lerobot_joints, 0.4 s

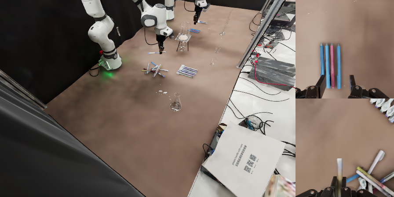R joints 15 -2 19 -149 1 148 -12, 365 -284 131, 0 -1 -100, 69 -72 0, 9. L joints -15 2 -7 -148 2 150 -24, 414 367 111, 0 0 -100, 1 -100 0, 43. Camera 886 -1148 840, -38 45 -81, 82 56 -8
{"right_j1.pos": 14.8, "right_j2.pos": -2.2, "right_j3.pos": 18.8, "right_j4.pos": -149.1, "right_j5.pos": 1.2, "right_j6.pos": 148.0, "right_j7.pos": -12.0, "right_grip.pos": 11, "left_j1.pos": -14.8, "left_j2.pos": 1.8, "left_j3.pos": -7.1, "left_j4.pos": -148.1, "left_j5.pos": 1.6, "left_j6.pos": 149.8, "left_j7.pos": -23.5, "left_grip.pos": 48}

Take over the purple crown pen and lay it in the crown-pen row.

{"right_j1.pos": 16.1, "right_j2.pos": -21.0, "right_j3.pos": 22.3, "right_j4.pos": -153.0, "right_j5.pos": 10.0, "right_j6.pos": 134.1, "right_j7.pos": 18.0, "right_grip.pos": 0, "left_j1.pos": -15.5, "left_j2.pos": -4.1, "left_j3.pos": -8.1, "left_j4.pos": -153.6, "left_j5.pos": 0.0, "left_j6.pos": 149.5, "left_j7.pos": -24.5, "left_grip.pos": 50}
